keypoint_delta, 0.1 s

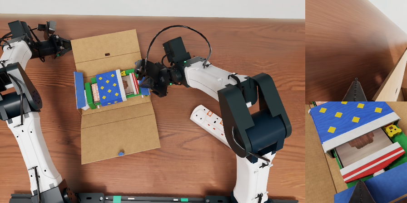R -38 676 348, -74 67 8, 12 1 99, 0. L -323 708 552, 75 41 52, 59 -78 -22, 0. Camera 750, -1 92 39, 100 1 0

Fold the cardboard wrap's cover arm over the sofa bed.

R496510497504504496503504496 L503493495501502497501502497
